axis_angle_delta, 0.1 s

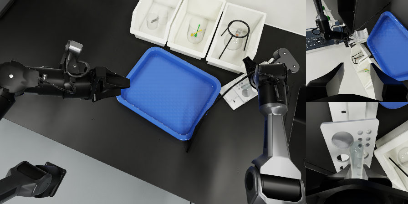R 558 -235 110, 47 -16 -87, 59 79 18, 20. L 294 130 295, 52 -71 -46, -15 46 -87, 52. Camera 125 -30 766, 32 14 -94, 37 -93 -1

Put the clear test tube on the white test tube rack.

right position: 0.3 -0.7 0.7; rotation: -0.77 -0.64 -0.02 2.1; gripper: 0.7
left position: 0.0 0.0 0.0; gripper: 5.2
